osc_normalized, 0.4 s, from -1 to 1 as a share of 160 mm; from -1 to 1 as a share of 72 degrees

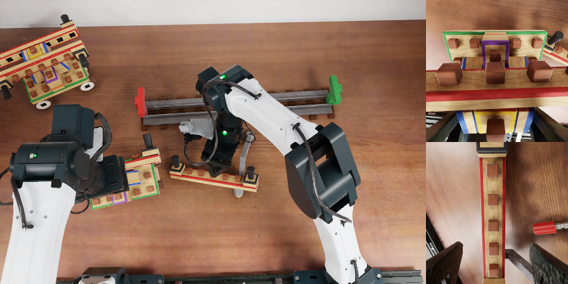R 284 16 88, -39 19 -90, 84 -33 -43, 67. L 209 243 202, 13 -3 -99, 21 -98 6, 64. Camera 31 29 898, 35 0 -94, -3 -100 -1

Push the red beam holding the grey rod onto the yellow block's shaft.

[0.000, 0.000, 0.000, -0.001, 0.000, -0.002, -0.43, 0.001, -0.001, 0.001, 0.000, 0.000, 0.000, 0.51]
